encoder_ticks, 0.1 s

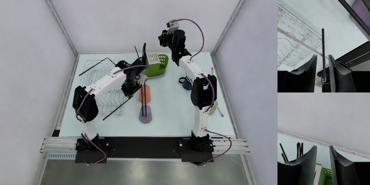R joints 15 120 105 11 -8 5, 612 -114 295, 92 38 -7, 38 -92 -10, 23. L joints -40 106 98 -76 0 6, 256 92 158, 8 -7 -99, -73 -68 -1, 22. Camera -188 7 960, 50 3 -86, 1 -100 -2
2219,3412,3244,2168,1962,2108,23,1587,3252,3164,1181,2045,2120,22

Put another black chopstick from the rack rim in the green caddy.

2219,3412,3244,2168,1962,2108,23,1588,3321,3162,1180,2048,2119,23
